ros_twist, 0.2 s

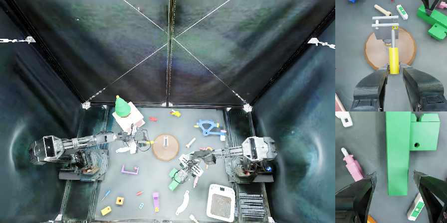R -36 -123 55, -19 15 -97, 66 75 -2, 55. L 105 116 163, 6 -76 -64, -100 -6 -3, 13. Camera -217 19 1256, 44 -1 -90, 1 -100 2

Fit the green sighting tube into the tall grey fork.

right_twist: {linear: {x: 0.000, y: 0.000, z: 0.000}, angular: {x: 0.00, y: 0.00, z: 0.00}}
right_gripper: {position: 0.054}
left_twist: {linear: {x: -0.001, y: -0.003, z: -0.001}, angular: {x: 0.00, y: 0.00, z: 0.00}}
left_gripper: {position: 0.000}
